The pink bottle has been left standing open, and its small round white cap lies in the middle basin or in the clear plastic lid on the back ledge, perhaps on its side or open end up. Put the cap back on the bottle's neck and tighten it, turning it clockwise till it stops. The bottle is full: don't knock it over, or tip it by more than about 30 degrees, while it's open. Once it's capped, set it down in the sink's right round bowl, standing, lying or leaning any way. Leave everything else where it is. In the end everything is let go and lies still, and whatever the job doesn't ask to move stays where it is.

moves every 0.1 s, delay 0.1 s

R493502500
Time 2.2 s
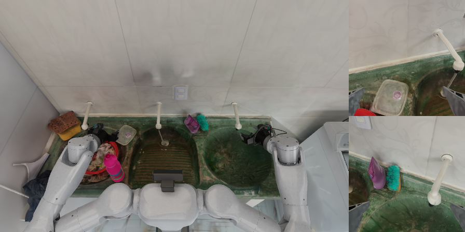C555 R595722386468558575592500539082e611710264 L421722387520559578597500475083e383706266

R486503501500499500500
R468507501499497499500
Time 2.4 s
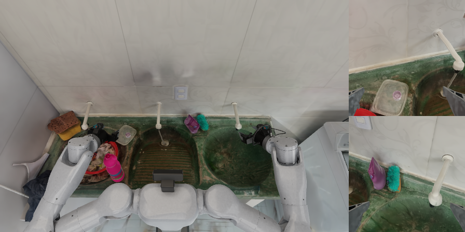C555 R593722386468558575592500539082e611710264 L421722387520559578597500475083e383706266

R455510502498496499500e502491505
R439513503498494498500e505489511
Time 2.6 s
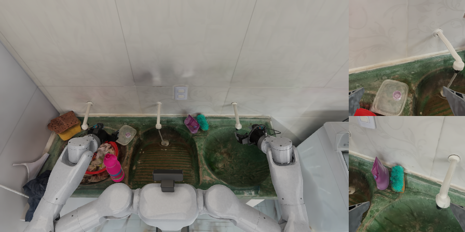C555 R586724387467559574592500540082e611710265 L421722387520559578597500475083e383706266

R435518503497494497500
R429518502496493498500
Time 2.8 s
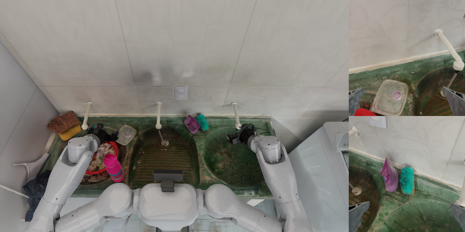C555 R575726388466560572591500543082e612708268 L421722387520559578597500475083e383706266

R429517502497493498500
R427516502498492498500e511496549
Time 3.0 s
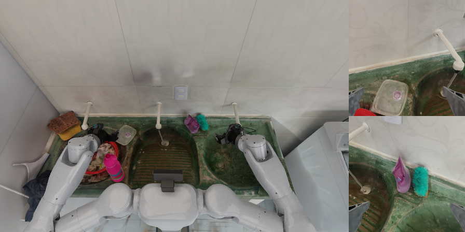C555 R561730389465562570589500545082e614707275 L421722387520559578597500475083e383706266

R427515502498493498500
R427518501497492498495
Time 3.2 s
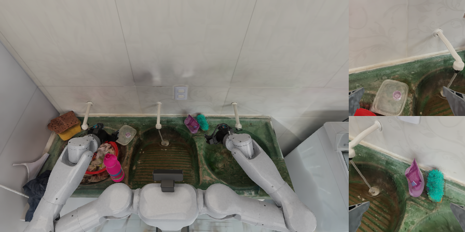C555 R548733390464564568588499548082e617707285 L421722387520559578597500475083e383706266

R425516501497491499495
R424515500497492499490
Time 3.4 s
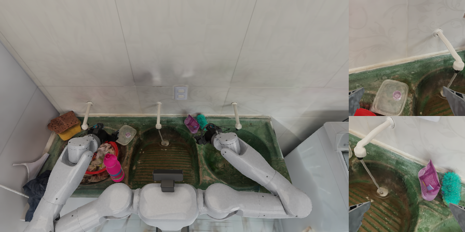C555 R534736391462566565586499551079e617708299 L421722387520559578597500475083e383706266

R423516498498492499492
R423516498498491499489
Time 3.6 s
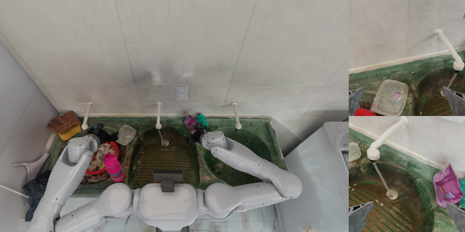C555 R520739392461567563584498554073e614711316 L421722387520559578597500475083e383706266

R424516497497491499492
R425516498497492499489
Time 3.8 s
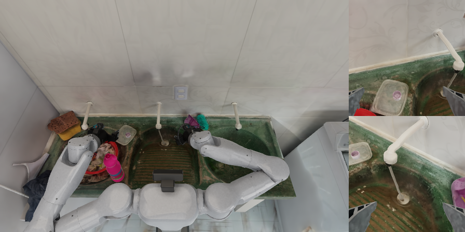C555 R506742393459568560582498557066e607714332 L421722387520559578597500475083e383706266

R426517499497493499493
R431522503497494499493
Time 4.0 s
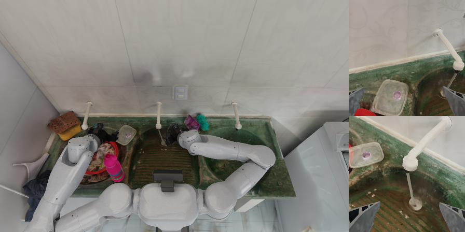C555 R492746393457570557579499561059e597715345 L421722387520559578597500475083e383706266

R434527506498494499500e444507538
R440536509498495499500
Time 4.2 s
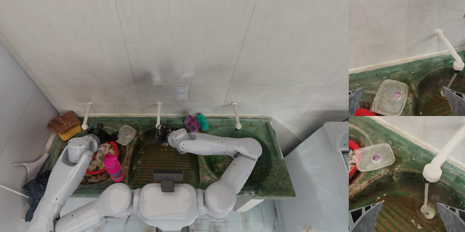C555 R479750395455571555577500563055e585717354 L421722387520559578597500475083e383706266

R444541511498496498500
R446545512498497499500
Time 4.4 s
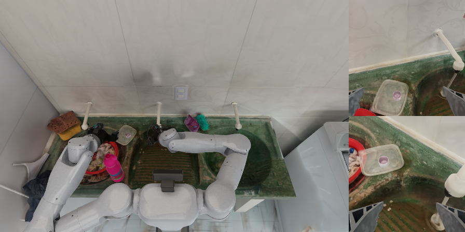C555 R468757398455571553575499566054e575720360 L421722387520559578597500475083e383706266

R446546513498497499500
R447547513497497499500
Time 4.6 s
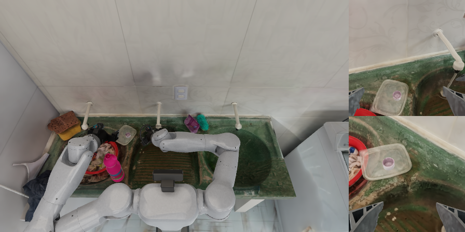C555 R457766402454572552574499567054e565723363 L421722387520559578597500475083e383706266

R447545514498497499500
R452540512498498499500
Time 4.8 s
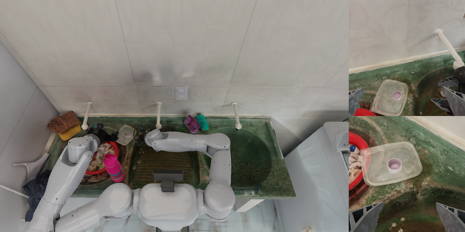C555 R447776406453573550573500568054e555727364 L421722387520559578597500475083e383706266

R457536510498498499500
R470524506
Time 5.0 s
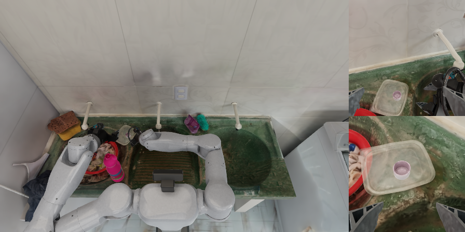C555 R438783409453574548572500569054e546729364 L421722387520559578597500475083e383706266

R481516503
R490507501
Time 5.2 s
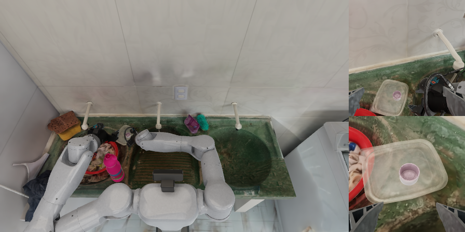C555 R432788410453574548571500570054e539731363 L421722387520559578597500475083e383706266

R496503499
hold
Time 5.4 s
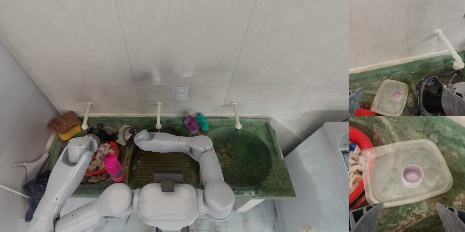C555 R431789411453575548571500570054e537731363 L421722387520559578597500475083e383706266

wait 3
R498503503
R495506506
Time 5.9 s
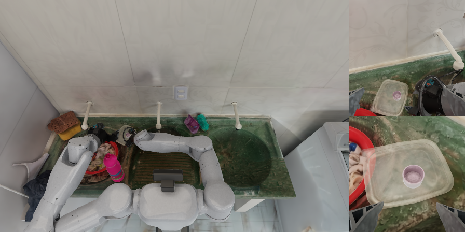C555 R431789411453574548571500570054e537731363 L421722387520559578597500475083e383706266

R490512513
R485517518
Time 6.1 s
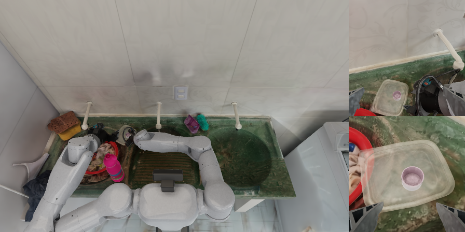C555 R429791413453574547571500570054e535731363 L421722387520559578597500475083e383706266

R484518518500500501500
R485517515
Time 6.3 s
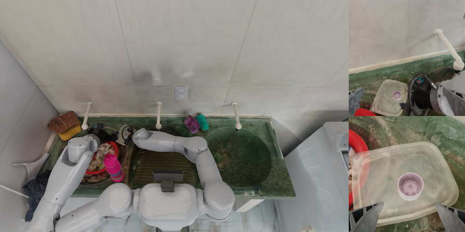C555 R426794417452574547571501570054e530732361 L421722387520559578597500475083e383706266

R489515511
R491511507
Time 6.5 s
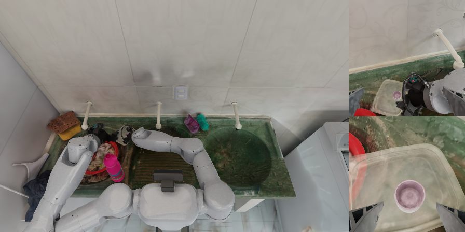C555 R424798420452574547571501570054e526732360 L421722387520559578597500475083e383706266

R494507504
R496504502
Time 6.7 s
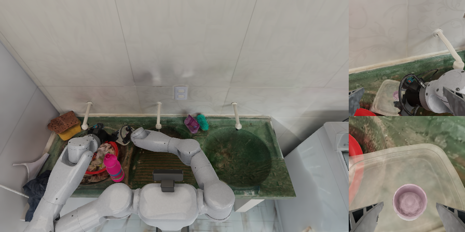C555 R422800421452574547571501570054e522733359 L421722387520559578597500475083e383706266

R499502501
hold
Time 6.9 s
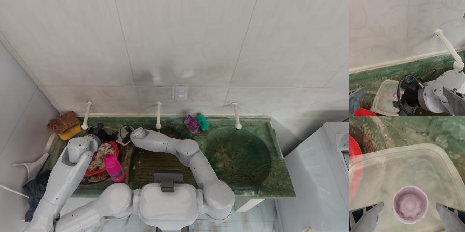C555 R422801421452574547571501570054e521733358 L421722387520559578597500475083e383706266

R500500500500500500460
R500500500500500500460
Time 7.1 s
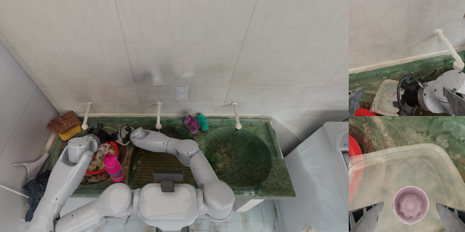C555 R421801421452574547571501570047e521733358 L421722387520559578597500475083e383706266

R500500500500500500462
R500500500500500500468
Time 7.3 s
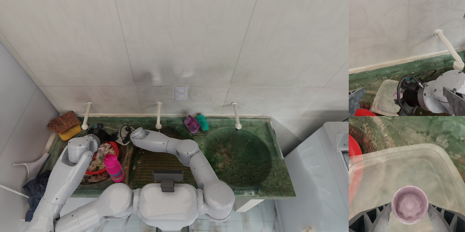C555 R421801421452574547571501570034e521733358 L421722387520559578597500475083e383706266

R500500500500500500468
R500500500500500500468
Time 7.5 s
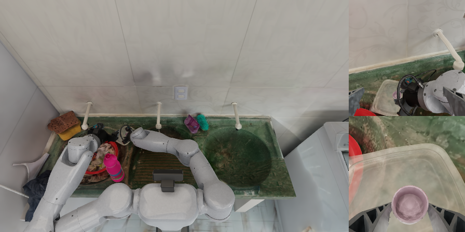C555 R421801421452574547571501570034e521733358 L421722387520559578597500475083e383706266

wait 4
R502494498 L502499501501502500500
R504487496 L504499501502504500500
R510471493498500505490 L507497503504509501500
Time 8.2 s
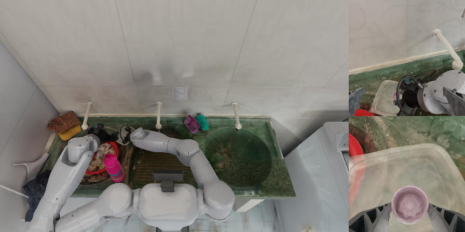C555 R422799420452574547571501570034e523733359 L422722387522559578596501472083e383707266

R516458490497500509490 L510496504506513501500e502492497
R525447488497501516490 L513495506508516500493e501490498
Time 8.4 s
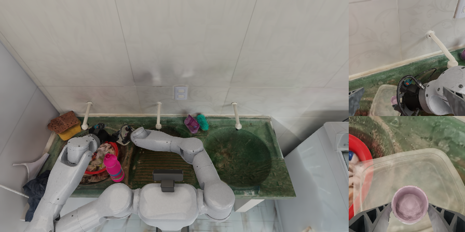C555 R423793417448573545570506571034e529732361 L424721388528555578593503464083e384707266

R528441485496501521490 L513498505507518502493
R533441484495502523490 L515498506507518501493
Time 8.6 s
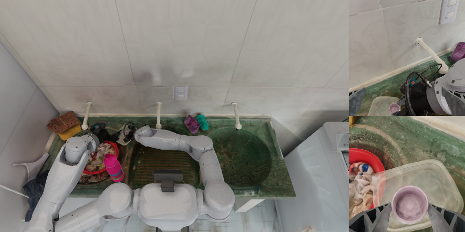C555 R427781414439566544569517570034e541731363 L427720389538551577588507453078e384705266

R533441483494502525490 L516496506508519501500
R532446483493501526490 L515497506508519501495
